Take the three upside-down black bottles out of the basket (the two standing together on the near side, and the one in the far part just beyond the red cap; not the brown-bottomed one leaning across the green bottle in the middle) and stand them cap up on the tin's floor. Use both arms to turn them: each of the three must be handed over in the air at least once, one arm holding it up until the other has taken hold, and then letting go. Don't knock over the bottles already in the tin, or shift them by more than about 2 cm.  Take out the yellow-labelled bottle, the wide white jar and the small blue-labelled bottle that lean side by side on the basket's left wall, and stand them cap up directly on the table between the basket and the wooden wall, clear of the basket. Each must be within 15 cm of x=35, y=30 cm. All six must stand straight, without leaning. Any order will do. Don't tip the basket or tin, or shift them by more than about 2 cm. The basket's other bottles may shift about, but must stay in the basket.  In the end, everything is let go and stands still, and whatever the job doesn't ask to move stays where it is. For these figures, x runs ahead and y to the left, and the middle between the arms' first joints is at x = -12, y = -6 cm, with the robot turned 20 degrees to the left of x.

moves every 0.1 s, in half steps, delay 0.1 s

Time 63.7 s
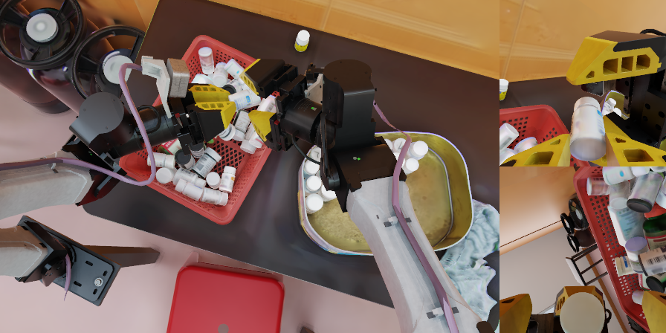C578 R498653314427545551518585451075 L493650311594503535532449420023

hold
L502504499
L502504499
L502504499
L499504498
hold
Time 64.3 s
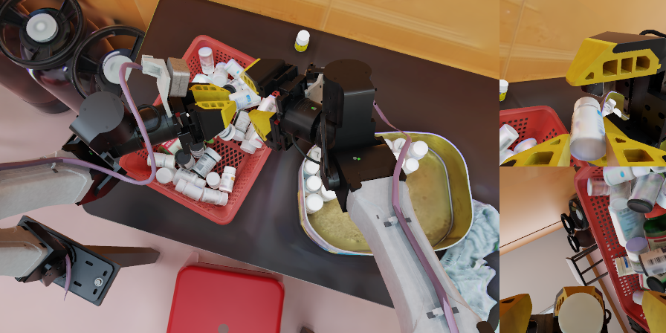C578 R498653314427545551518585451075 L493650311594504535532449420023

hold
hold
hold
R502498499500500500460
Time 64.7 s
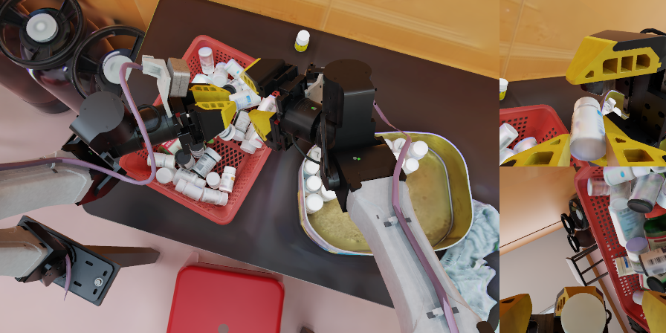C578 R498653314427545551518585451075 L493650311594504535532449420023

R502498499500500500460
R502498499500500500462
R502498499500500500482
R502498499500500500491
